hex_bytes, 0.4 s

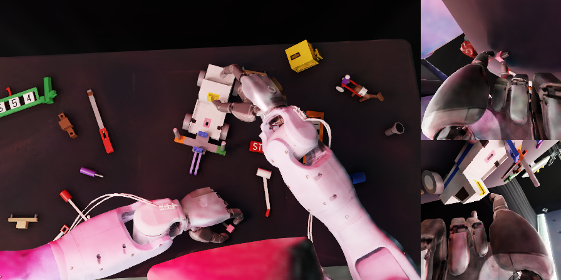R 30 829 293, -66 70 26, -27 10 -96, 55, tips -58 -56 201, -54 -122 203, -28 -75 101, -8 -76 93, 11 -84 84. L 48 924 -28, 43 84 -32, 60 0 80, 30, tips -49 76 196, -47 114 194, -28 79 96, -7 80 91, 12 87 82. Camera 946, 0 98 20, 100 0 0

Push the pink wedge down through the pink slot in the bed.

80080080080080080065580080080080080080080080080080080080080080080081580484B800800800AB4800800800800800800800800800800800800800800800
